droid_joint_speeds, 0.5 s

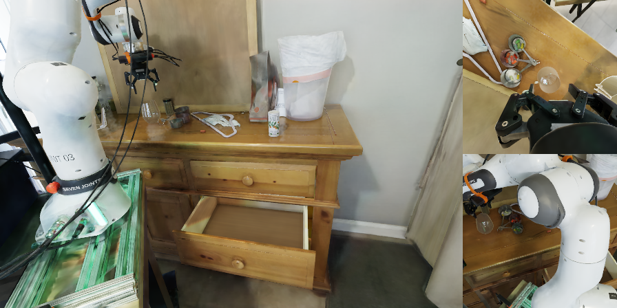R joints 38 22 41 -106 -17 122 2, 160 603 157, -1 1 -100, -100 9 1, 87. Camera 218 -586 349, 24 86 -46, 94 -32 -10

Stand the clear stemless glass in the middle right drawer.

[0.02, 0.02, -0.01, 0.02, -0.01, -0.01, 0.01, 0.00]
